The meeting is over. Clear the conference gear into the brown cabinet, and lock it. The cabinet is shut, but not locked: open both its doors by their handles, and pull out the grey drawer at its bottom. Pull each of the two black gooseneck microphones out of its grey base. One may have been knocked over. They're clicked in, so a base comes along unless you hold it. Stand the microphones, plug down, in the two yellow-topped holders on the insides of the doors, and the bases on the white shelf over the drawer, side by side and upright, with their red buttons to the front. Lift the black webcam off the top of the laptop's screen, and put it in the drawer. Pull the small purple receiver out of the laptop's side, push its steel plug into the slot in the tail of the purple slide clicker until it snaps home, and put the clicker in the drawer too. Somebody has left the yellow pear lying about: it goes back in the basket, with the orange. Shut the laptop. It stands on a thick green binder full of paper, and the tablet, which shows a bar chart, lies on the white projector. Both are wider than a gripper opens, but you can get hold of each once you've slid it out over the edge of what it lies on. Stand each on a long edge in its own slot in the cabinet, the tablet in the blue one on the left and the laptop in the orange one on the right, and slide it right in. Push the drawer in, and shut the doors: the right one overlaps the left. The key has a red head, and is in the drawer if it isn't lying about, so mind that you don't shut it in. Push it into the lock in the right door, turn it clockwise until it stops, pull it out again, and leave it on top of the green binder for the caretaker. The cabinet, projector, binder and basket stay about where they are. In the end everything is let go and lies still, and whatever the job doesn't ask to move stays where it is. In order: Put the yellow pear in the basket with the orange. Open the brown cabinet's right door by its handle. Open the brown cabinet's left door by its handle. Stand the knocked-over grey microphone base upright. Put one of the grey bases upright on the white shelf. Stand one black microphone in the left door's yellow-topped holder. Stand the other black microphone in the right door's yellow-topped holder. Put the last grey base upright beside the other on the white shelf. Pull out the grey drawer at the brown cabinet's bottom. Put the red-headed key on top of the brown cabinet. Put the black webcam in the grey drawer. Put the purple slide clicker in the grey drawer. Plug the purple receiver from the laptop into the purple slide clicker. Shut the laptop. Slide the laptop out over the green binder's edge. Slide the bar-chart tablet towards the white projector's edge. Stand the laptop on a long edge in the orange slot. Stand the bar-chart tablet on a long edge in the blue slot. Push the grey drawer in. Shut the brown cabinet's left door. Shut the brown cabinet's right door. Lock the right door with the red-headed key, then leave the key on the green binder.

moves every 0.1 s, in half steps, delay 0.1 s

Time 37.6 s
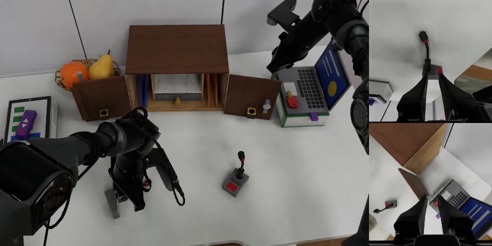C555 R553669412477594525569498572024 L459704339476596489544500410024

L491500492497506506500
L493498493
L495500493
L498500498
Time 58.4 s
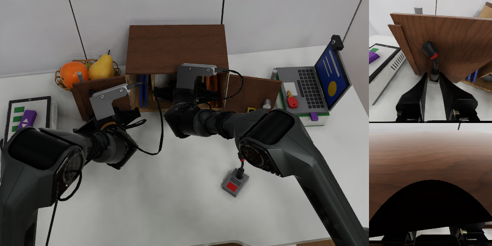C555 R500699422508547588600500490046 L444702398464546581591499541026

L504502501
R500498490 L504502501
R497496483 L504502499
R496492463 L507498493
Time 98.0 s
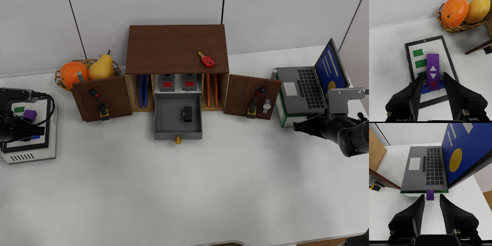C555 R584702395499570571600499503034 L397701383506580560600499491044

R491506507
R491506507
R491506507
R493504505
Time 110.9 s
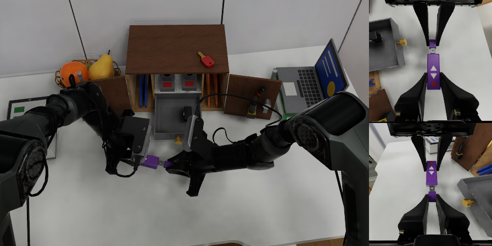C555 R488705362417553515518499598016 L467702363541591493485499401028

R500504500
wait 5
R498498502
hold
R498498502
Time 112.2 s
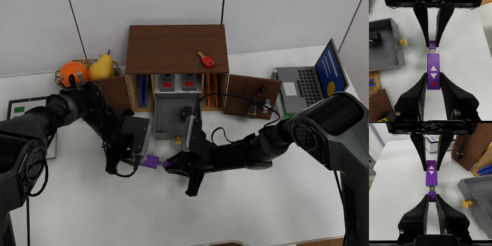C555 R487705362417554516517498599016 L467702363541591493485499401028

R478494500
R477494502
R480492501
R482492501
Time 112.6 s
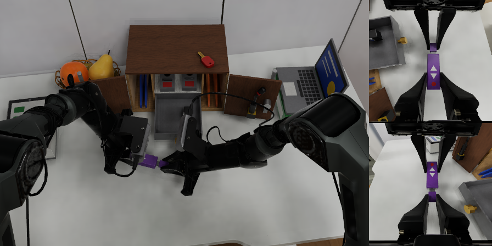C555 R484705363418554515517497599016 L466702363541591494486499401028

R488492500 L505498497
R494494499 L505498497
R498496498 L504498499
R502496498 L502500498
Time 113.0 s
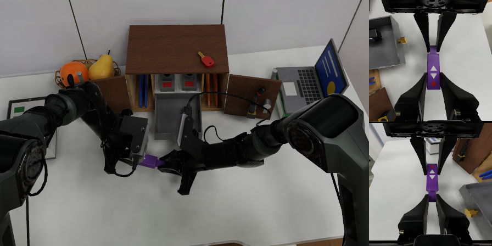C555 R483705363417554515517497599016 L466702363541591493485499401028

R504496499
R508498499
R508498499
R507496497
R505496497
R505496497
R505496497
R505496497
R505496497
R503498496
hold
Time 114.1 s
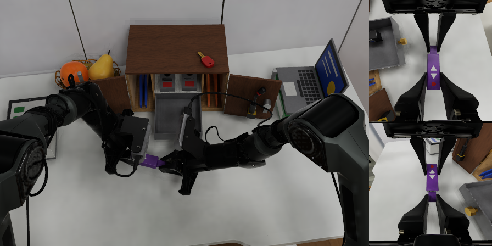C555 R484705362417554515517498599016 L466702363541591493485499401028

hold
hold
R500498500500500500525
R500498500500500500525
R500498500500500500519
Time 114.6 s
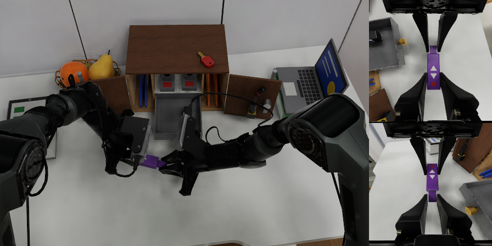C555 R484705362417554515517499599037 L467702363541591493485499401028

hold
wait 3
R504496501
R508494499
R524478502
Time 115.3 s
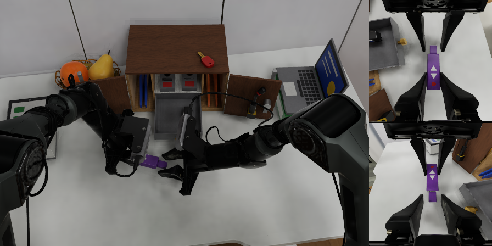C555 R484704362417554515517499598040 L467702363541591493485499401028

R540466504502500500500
R539436524513504504500 L500496500500494502490
R529412543523508508500 L498492500499488506490
R516384561532512513500 L491476503502466514490
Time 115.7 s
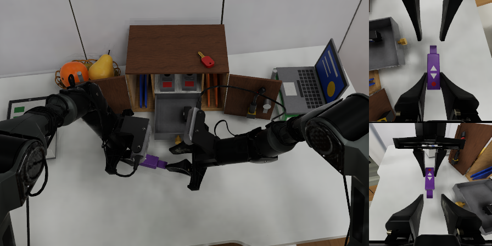C555 R489694365416550519519494598040 L466702363541591494488498401028

R512368575538514514500 L487460504502448523490
R518368586541520511500 L488452512506428525490
R527372598541526511500 L489452518508418524490
R550404616534536501500 L495466532513412518490
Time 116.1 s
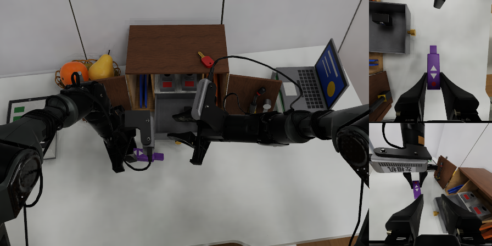C555 R491675374414539533526478594040 L465697363530595504516499401028

R570434633527544496500 L499476544516410515490
R593462641520552489500 L507484554519410507490
R608474643516556486500 L515484559524412502490
R622478635512556486500 L527480569529414495490
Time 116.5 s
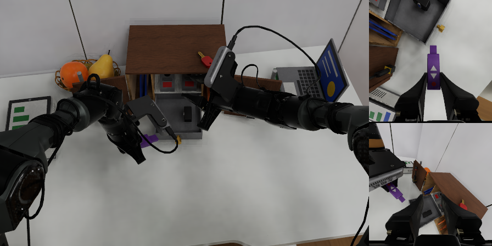C555 R502665394425534557546464581040 L465694368514597522561509421028

R631480629508556485500 L535480571532418489490
R639484616505554485500 L548488577533420481490
R647486607501554484500 L560494583536424476490
R653492594496554485500 L577514587535428469490
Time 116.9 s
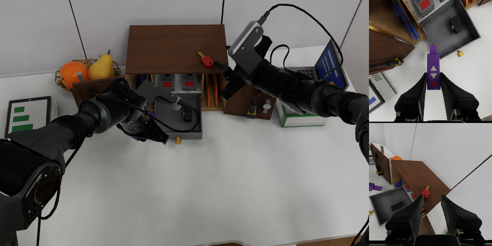C555 R526660415452536580566455560040 L472694379501591542592515465028

R659494584492554485500 L587530589534434465490
R665500569488552488500 L579540574527448468490
R669504560485550490500 L568544558523462473490
R671508544481548493500 L545540536515480484490
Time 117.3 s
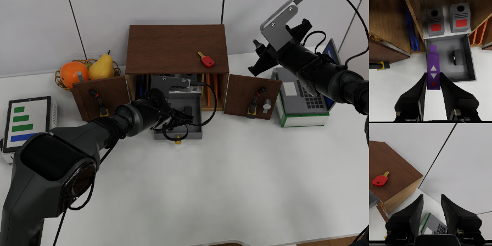C555 R552658427479541589578452541040 L484703391497584554600504499028

R673510534477548494500 L529536523512490490490
R673510518472544497500 L518526515509498495490
R675510506469542503500 L514518512507500497490
R670506489466534513500 L513510508504502499490
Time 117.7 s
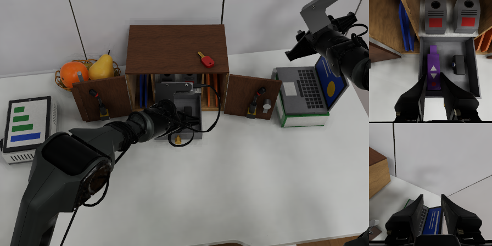C555 R580657431504551586585453524040 L486710393497582557600501505028

R664502476466528523500 L513506506
R635500465469514529500 L513500506504504499490
R610502457472504536500 L511498506504504499490
R561546451470496536500 L512498504
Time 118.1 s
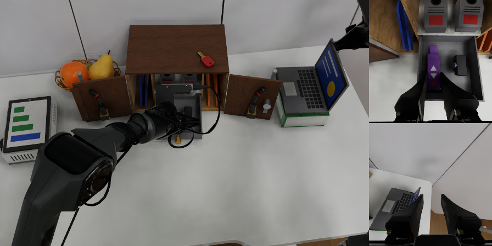C555 R604655426508564577593467518040 L486711393497582557600501505028

R525588445466492535500 L510498504
R489620443463492530500 L510498504
R467634438461492530500 L508498501
R447602449470494522500 L508498501
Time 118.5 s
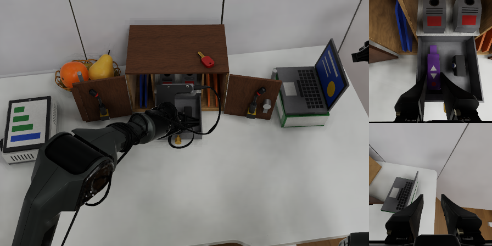C555 R608668417493577563597490523040 L486711394498581558600500504028

R435566463479496515500 L506498501
R424532482490496511500
R414510492497498506500
R414508496
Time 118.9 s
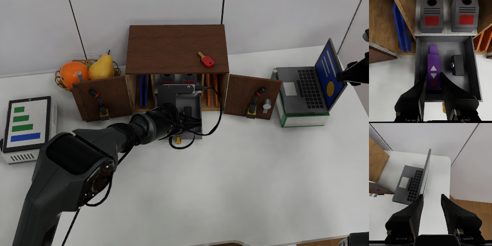C555 R598677411487582556597498525040 L487711394498581558600500503028

R414514496
R419530497
R426540496
R436552498
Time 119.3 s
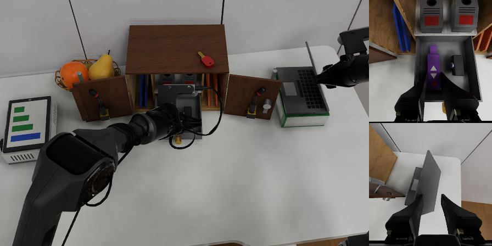C555 R585681411487582556597498525040 L487711394498581558600500503028

R441558499
R455564501
R464572500
R474566500
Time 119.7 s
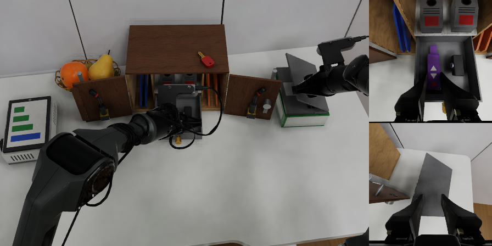C555 R578688410488582557597497525040 L487711394498581558600500503028

R482558499
R488542500
R492532501
R492522501
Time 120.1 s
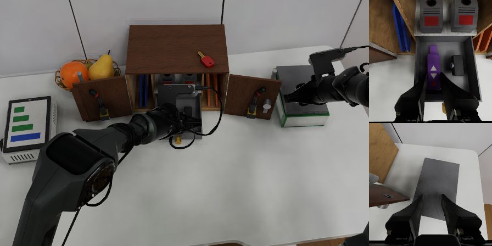C555 R576695410488581557597498524040 L487711394498581558600500503028

R492518499
R492516497
R494514497
R494514497
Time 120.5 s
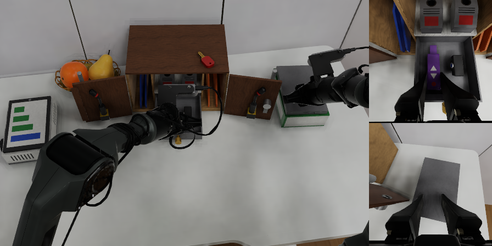C555 R575696411488581557597497524040 L487711394498581558600500503028

R494514497
R494512497
R496508499
R498504500
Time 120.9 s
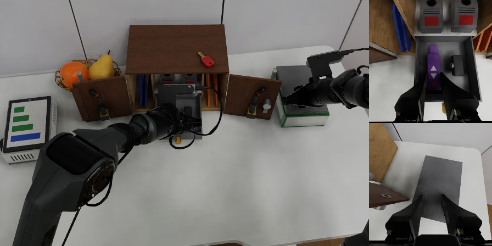C555 R575697410487582556597498525040 L487711394498581558600500503028

hold
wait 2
R498492500500500502506 L500500500500500500514
R498482502500500502506 L500500500500500500511
R501476506496506501500 L498492498500500500508
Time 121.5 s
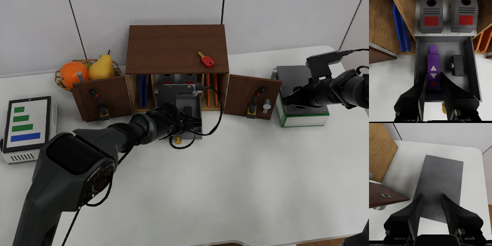C555 R575697410487582556597498525044 L487711394498581558600500503033

R502468511491510503500 L499484496
R510470524486520500500 L493464493
R515476531482526499500 L488444486
R520486552480530497500 L458438483495496503500
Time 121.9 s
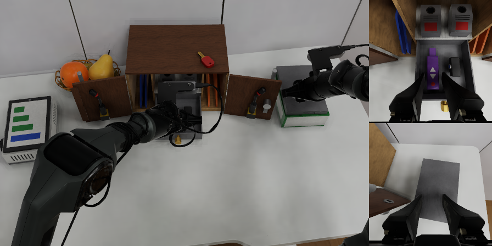C555 R576693414491585552599500516045 L487705394499580560600499503038

R521496568481528495500 L428440482491494507500
R515496594487520496500 L385452481486490510500
R508494611492512497500 L353460482484488512500
R505496608496506497500 L336466473482488511500
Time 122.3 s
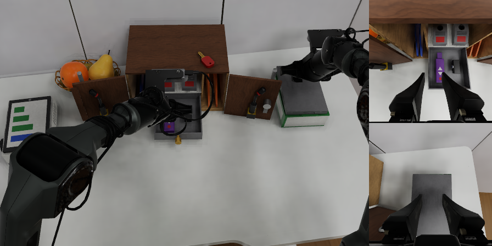C555 R577693426498589546600500505045 L478696393497581558600501505038

R502500600 L338466464482490509500
R501514569 L344468450481490505500
R503526543 L349468441481492503500
R505530519 L358476453482492501500
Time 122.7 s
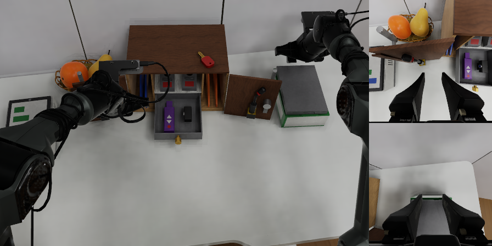C555 R577696443498589545600500504045 L449687388490586550599505512038

R506528511 L362486465482494501500
R506514501 L366502501484494499500
R507500497 L368514529487496496500
R509496483 L366520549491498494500
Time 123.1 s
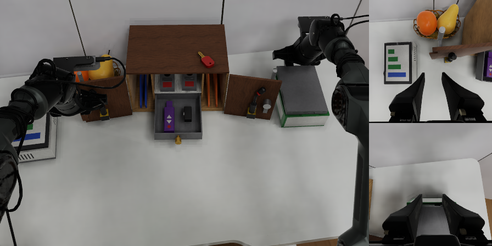C555 R577701443498590544600500504045 L430684387488589545599506515038

R509496467 L363528555491498492500
R509496455 L365532545493500493500
R510498449 L370532538495502493500
R511500447 L401528522497502493500
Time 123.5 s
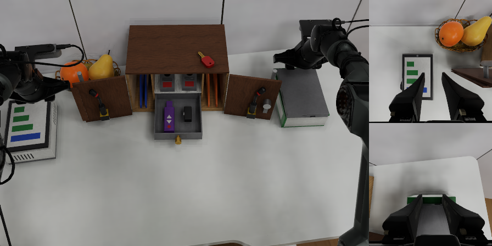C555 R577700438499589546600499504045 L404688397490590542598502517038

R510502449 L429522513499502494500
R509504457 L463514502
R507506467 L488510500
R508502477 L501508496
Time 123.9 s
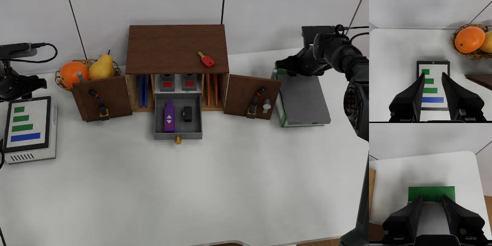C555 R577699433499588547600499504045 L394690399492590543598500517038

R507500483494500499500 L501508494
R507478485 L501508494
R505454485 L501508494
R499414469500498498500 L501508496
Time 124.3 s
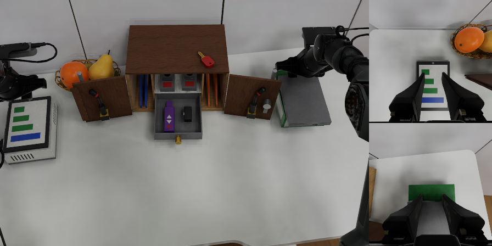C555 R577698431499590545600499504045 L395690399493590543599500517038

R493380458508496499500 L501506496
R484360437520490499500 L500504498
R475360417525486498500
R446382418533474497500
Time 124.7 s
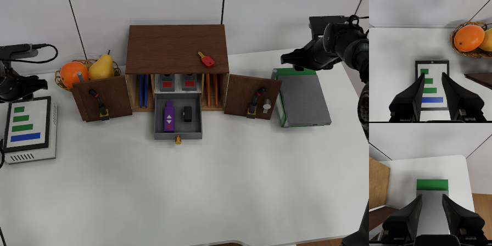C555 R575679421497587550600498508045 L395691399494590542599499516038

R424402433543464497500
R405422448558452489500
R398434455570448481500
R426440445576458466500
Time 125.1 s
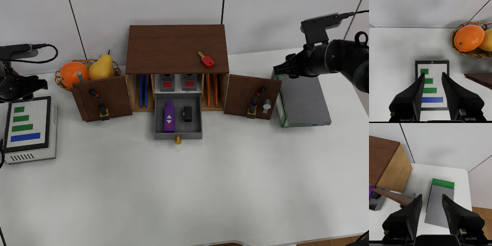C555 R560668410485571568594489531045 L395691399494590542599499516038

R455442440576470458500
R487450455556486465500
R525458443552500454500
R557464422552510442500
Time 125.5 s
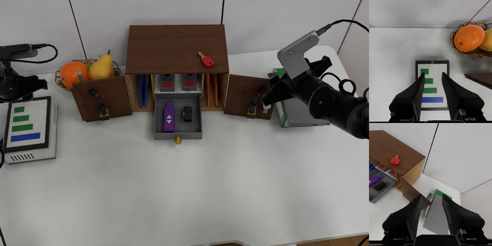C555 R554663401485550585584461538045 L395691399494590542599499517038

R591476399549518425500
R611482392540524417500
R602508419521524422500
R586534447504522428500
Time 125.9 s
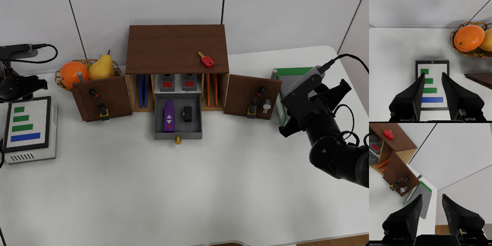C555 R568662383512530595558421518045 L395691399494590542599499517038

R547580487481514440500
R518618517466508448500
R502642525458504457500
R498642524459502463500
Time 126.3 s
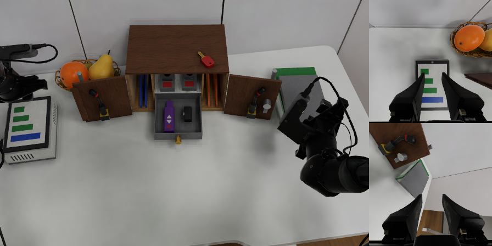C555 R574677382526537589534410527045 L395691399494590542599499517038

R499608516470500473500
R500576512481500481500
R501536508491500491500
R501512508
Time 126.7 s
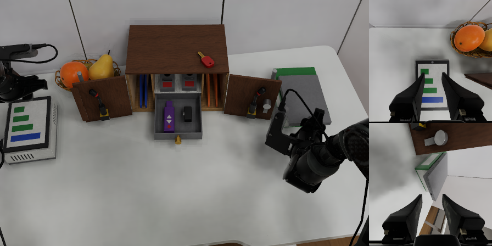C555 R574697384533549581519413545045 L395691399494590542599499517038

R499498508
R499494508
R499494508
R499496506
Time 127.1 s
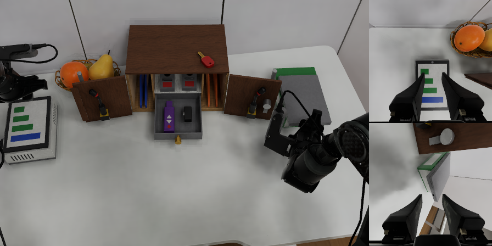C555 R573697384533549581518413546045 L395691399494590542599499517038

R501496504
R502498502
hold
hold
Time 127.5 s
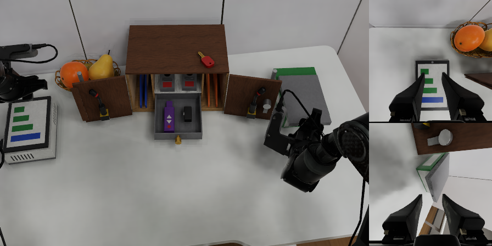C555 R573696384533548581518412545045 L395691399494590542599499517038

R501502506 L498506514500500500508
R504504513 L496512528500500500508
R508510524 L493526556500502500505
R515514535 L492534574
R514518537 L493538566
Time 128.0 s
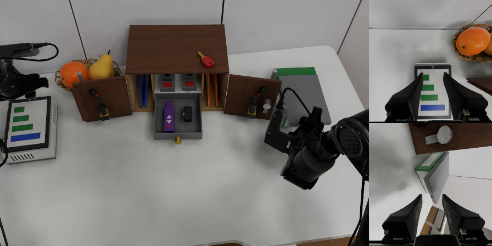C555 R574697387534548581519412544045 L394695404494591542599499516045

R512520536 L496542550
R508518528 L501530529
R505516521 L505518517
R502512511 L508504501
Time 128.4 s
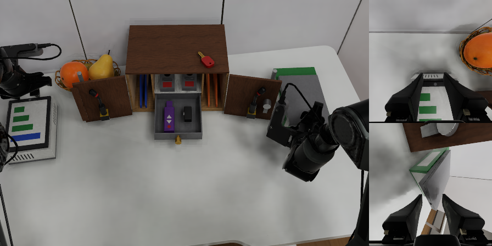C555 R577700392534547581519412544045 L392703411494591540599499516045

R499508504 L507494493
R500504500 L509492479
R498504500 L509494467
R498504500 L511496457
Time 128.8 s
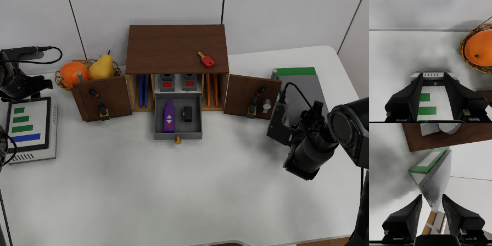C555 R577700393534547581519412544045 L393703408494591542599499516045

R498504500 L512500453
L510502453
L509504455
L508506463
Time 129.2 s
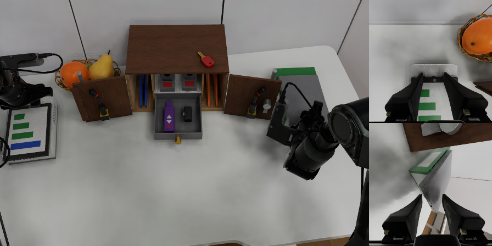C555 R577701393534548581519412544045 L395702402494590543599499516045

L507508471
L503504480
L502500488
L508480491498500498500
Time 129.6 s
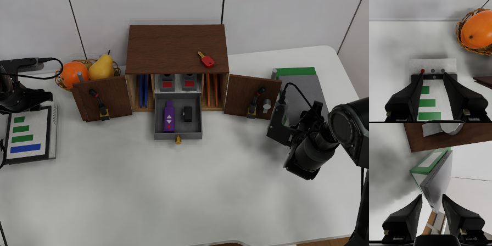C555 R577701393533548581519412545045 L395701399494590544599500515045

L513460494500502498500
L549444488512518502500
L580434485523532506500
L610438461538546516500
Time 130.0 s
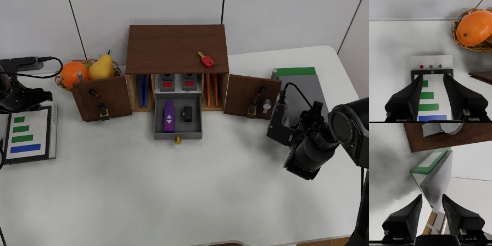C555 R577701393533548581519413545045 L400696395497589546600499509045

L629446442548552526500
L608458408549548538500
L581464388549542546500
L540472369542530553500
